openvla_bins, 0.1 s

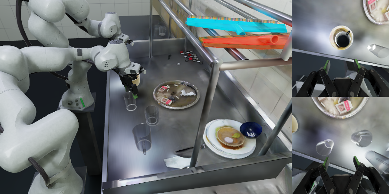R -84 -14 1170, 19 75 63, 55 45 -70, 87. L -186 -253 1412, 9 79 61, 38 54 -75, 87. Camera 850, 1 -79 -61

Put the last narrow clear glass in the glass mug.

128 127 130 127 127 127 254 128 128 128 128 128 128 254
